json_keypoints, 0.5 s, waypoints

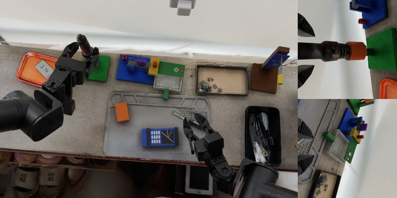R 375 -85 85, 81 36 -46, 41 -91 0, 29. L 571 259 189, 83 -19 -52, 23 97 1, 54. Camera 155 48 1155, 26 1 -97, 4 -100 0
{"right": {"points": [277.9, -128.4, 140.3, 364.7, -62.3, 84.5, 384.9, -107.4, 84.5]}, "left": {"points": [471.6, 282.7, 250.8, 580.1, 295.3, 189.0, 562.8, 223.5, 188.1]}}

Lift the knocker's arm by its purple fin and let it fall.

{"right": {"points": [278.0, -128.4, 140.2, 364.6, -61.7, 84.5, 385.4, -108.1, 84.4]}, "left": {"points": [428.9, 249.1, 278.2, 527.8, 265.4, 202.5, 517.4, 191.6, 210.0]}}
